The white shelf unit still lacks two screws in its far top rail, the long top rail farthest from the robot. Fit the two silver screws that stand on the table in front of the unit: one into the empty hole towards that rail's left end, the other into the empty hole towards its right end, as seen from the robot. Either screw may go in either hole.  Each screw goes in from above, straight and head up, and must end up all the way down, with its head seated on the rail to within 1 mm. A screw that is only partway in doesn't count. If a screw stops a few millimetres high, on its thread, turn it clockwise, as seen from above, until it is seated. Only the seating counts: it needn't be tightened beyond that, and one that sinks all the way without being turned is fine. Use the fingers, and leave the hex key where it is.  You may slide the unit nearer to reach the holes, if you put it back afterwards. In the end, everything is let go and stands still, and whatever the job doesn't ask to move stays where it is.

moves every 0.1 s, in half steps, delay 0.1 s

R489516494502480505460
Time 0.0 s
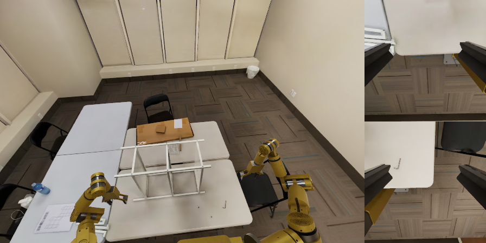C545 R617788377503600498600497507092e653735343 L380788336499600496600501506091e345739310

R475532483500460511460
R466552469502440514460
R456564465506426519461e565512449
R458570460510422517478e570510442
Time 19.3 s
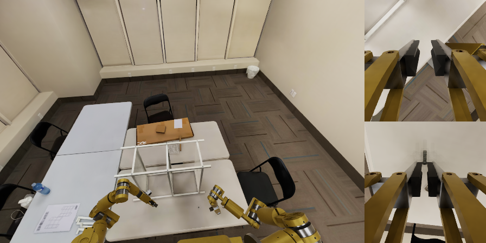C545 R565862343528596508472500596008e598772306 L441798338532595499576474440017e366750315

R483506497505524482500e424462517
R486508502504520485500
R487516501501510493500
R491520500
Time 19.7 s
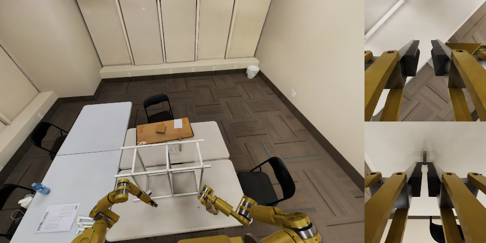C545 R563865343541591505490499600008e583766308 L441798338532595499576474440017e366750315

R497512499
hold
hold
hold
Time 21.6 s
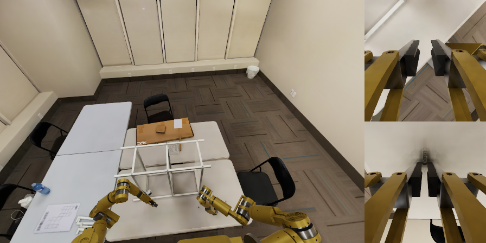C545 R562868343541591505490499600008e581765308 L441798338532595499576474440017e366750315

R502498499500500500514
R502500499500500500512
R500500500500500500508
hold
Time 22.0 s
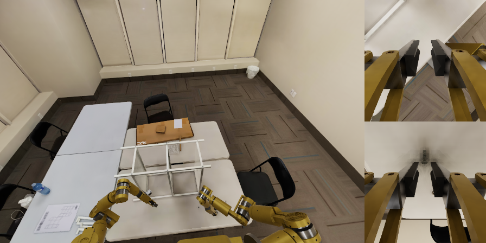C545 R562867343541591505491499600019e581765308 L441798338532595499576474440017e366750315

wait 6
R502486499500500504500
R504470498501500508500
R510476498503498521500
R511486495503498531500
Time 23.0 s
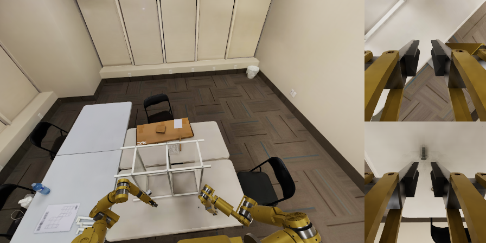C545 R560863343535594506491497600019e587768307 L441798338532595499576474440017e366750315

R524498496504500533500
R523502496502500534500
R523506496500500535500
R516506497499500536500e624512479
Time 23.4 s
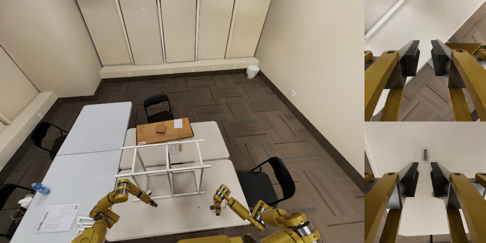C545 R561861342508599508491493599019e611776303 L441798338532595499576474440017e366750315

R516506497499500536500e623502482
R514504502497500537500
R513506501495500537500
R510506502495500537500
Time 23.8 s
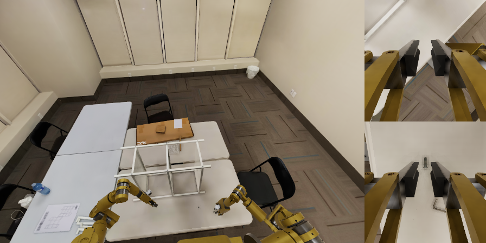C545 R559861342478597505492493599019e634777298 L441798338532595499576474440017e366750315

R513506499492500536500
R511508500492500536500
R513508501491500535500
R510506498490502535500
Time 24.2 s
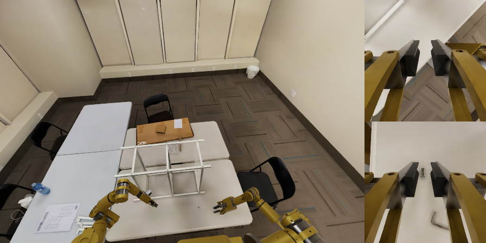C545 R558860343449586501491494599019e650774292 L441798338532595499576474440017e366750315

R511510500492502532500
R511512500493502527500
R508520499494502516500e494502501
R504530500496502506500
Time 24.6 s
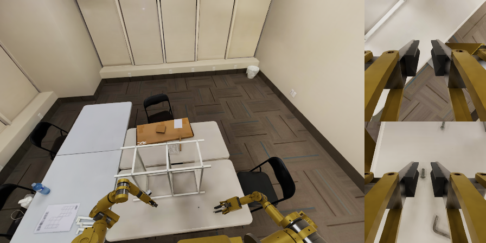C545 R560861343432573497492497600019e654773289 L441798338532595499576474440017e366750315

R499518498
R496502502
hold
hold
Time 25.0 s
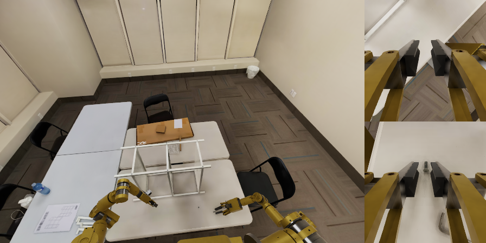C545 R561865342431572496492498600019e653773289 L441798338532595499576474440017e366750315

hold
R498502501
R496504502
R496502500
R496502502
hold
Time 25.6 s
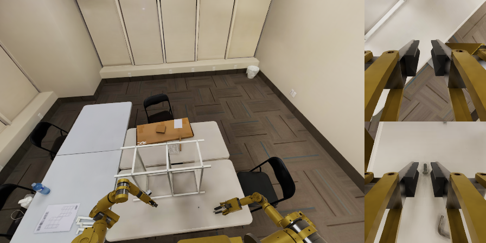C545 R560865342431572496492498600019e653773290 L441798338532595499576474440017e366750315

R496502502
R496504500
R496504500
R496504500
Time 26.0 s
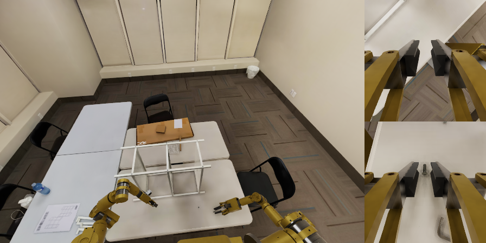C545 R559866342431572496492498600019e652774290 L441798338532595499576474440017e366750315

hold
R498502501
R500502500
R500504500
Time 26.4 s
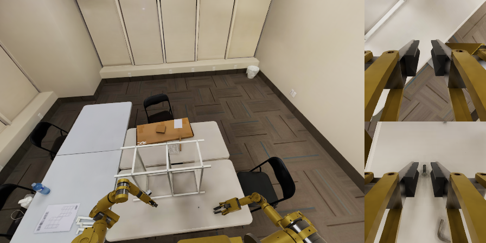C545 R559866342431572496492498600019e651774290 L441798338532595499576474440017e366750315

hold
hold
R500502500
R500504500
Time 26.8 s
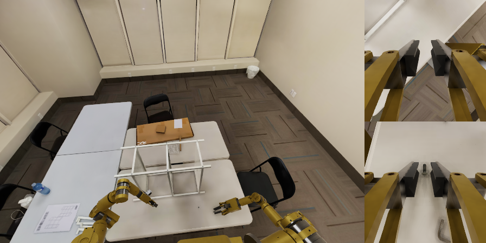C545 R559866342431572496492498600019e651774290 L441798338532595499576474440017e366750315

hold
R500502500
R500504500
hold
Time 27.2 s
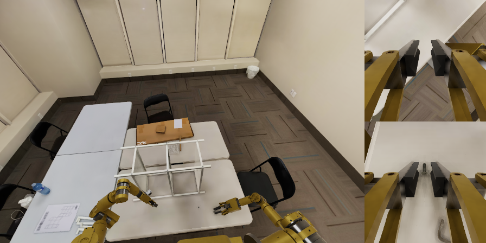C545 R559867342431572496492498600019e651774290 L441798338532595499576474440017e366750315

R500502500
hold
R500504500
hold
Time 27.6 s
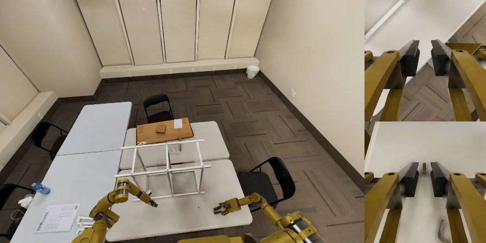C545 R559867343431572496492498600019e651774290 L441798338532595499576474440017e366750315

R500500500
hold
R500498500
R502498499
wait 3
R503500501
hold
R503500501500500500481
R503500501500500500481
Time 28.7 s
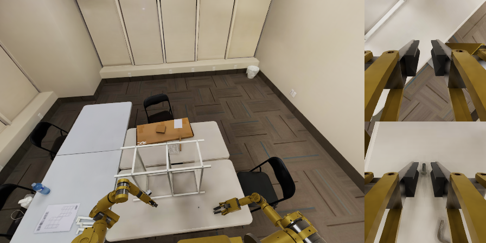C545 R558867343431572496492498600014e651774290 L441798338532595499576474440017e366750315

R502500499500500500492
R500500500500500500493
R500500500500500500493
R500500500500500500493
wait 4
R500470500
R498440501
R498410501509486496493
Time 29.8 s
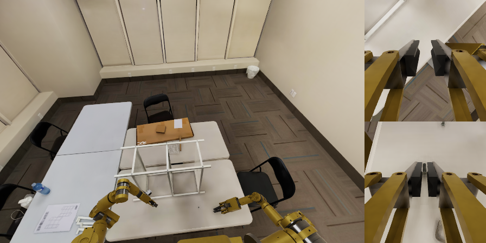C545 R558863343430572496493498600008e653773291 L441798338532595499576474440017e366750315

R496388500517474494493
R493376503518472496493
R490376507518472496493
R487374510519474498493
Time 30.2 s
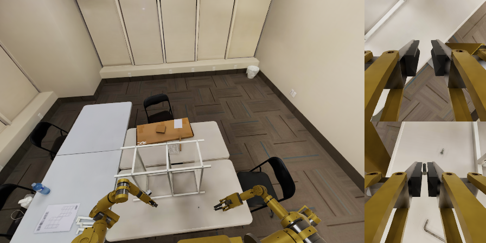C545 R556839342433574491477490597008e661767298 L441798338532595499576474440017e366750315

R484372514517476499493
R484374514517476499493
R481370515520476500493
R479370516521476502493
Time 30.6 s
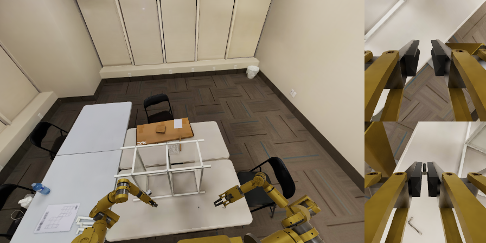C545 R553813342436576488460480589008e662760312 L441798338532595499576474440017e366750315

R476370520521478502493
R475370522521478502493
R473368523521478504493
R469368525524478505493
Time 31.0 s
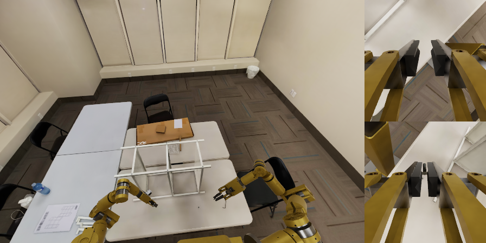C545 R549787344438577487445469578008e655751330 L441798338532595499576474440017e366750315

R468368526526478504493
R466368531528480503493
R465370535529480502493
R462372543531478501493
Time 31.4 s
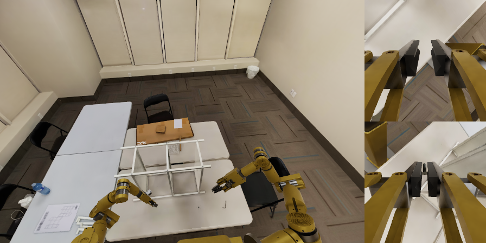C545 R544762349439579491435457562008e643737346 L441798338532595499576474440017e366750315

R459374549531478501493
R457382561532478499493
R459390569536478497493
R459402580537478494493
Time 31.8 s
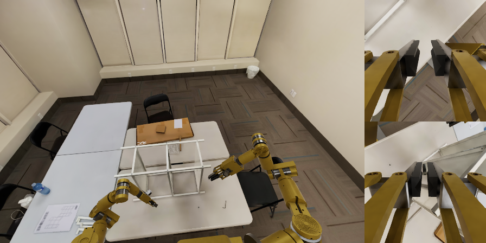C545 R536738360441581500426446539008e628717357 L441798338532595499576474440017e366750315

R458414591538478492493
R460434601539480489493
R463448609540480486493
R466464614538480483493
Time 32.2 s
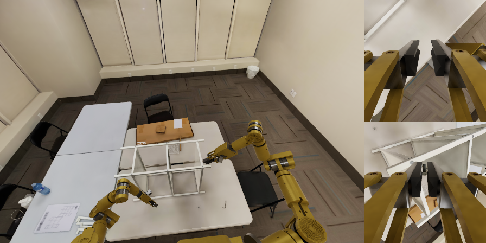C545 R529724382447583515417445510008e617699360 L441798338532595499576474440017e366750315

R467474618537480481493
R472488618538480476493
R475496619537480475493
R477506614537478470493
